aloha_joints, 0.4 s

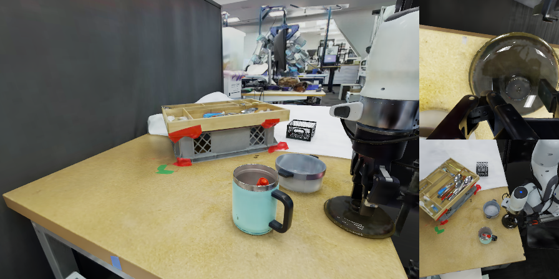R joints 14 16 1 -165 -24 181 17, 308 117 38, 1 1 -100, -35 94 1, 50. Camera 326 580 313, 60 -72 -34, -78 -63 -4
[0.237, 0.285, 0.015, -2.876, -0.419, 3.167, 0.294, 0.57]

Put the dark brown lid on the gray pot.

[0.240, 0.304, 0.010, -2.861, -0.430, 3.164, 0.299, 0.56]
